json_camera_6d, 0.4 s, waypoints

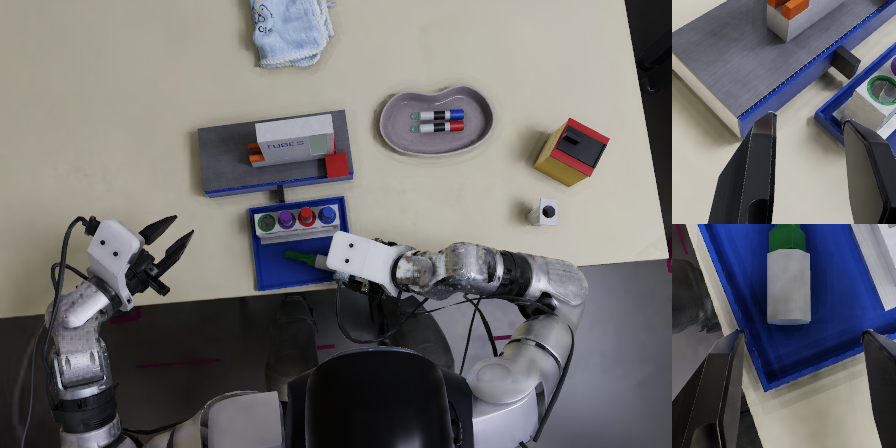R 19 60 873, -61 -5 79, 26 -96 14, 44. L -207 8 782, 56 -60 57, 77 63 -11, 26. Camera 921, 0 -15 -99
{"right": {"position": [0.019, 0.060, 0.873], "rotation": [-0.746, -0.289, -0.600, 0.259, -0.956, 0.139], "gripper": 0.044}, "left": {"position": [-0.207, 0.008, 0.782], "rotation": [0.293, -0.501, -0.814, 0.773, 0.626, -0.107], "gripper": 0.026}}

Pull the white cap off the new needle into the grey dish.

{"right": {"position": [-0.010, 0.062, 0.910], "rotation": [-0.748, -0.285, -0.599, 0.242, -0.958, 0.154], "gripper": 0.028}, "left": {"position": [-0.207, 0.008, 0.782], "rotation": [0.293, -0.500, -0.815, 0.773, 0.626, -0.106], "gripper": 0.026}}
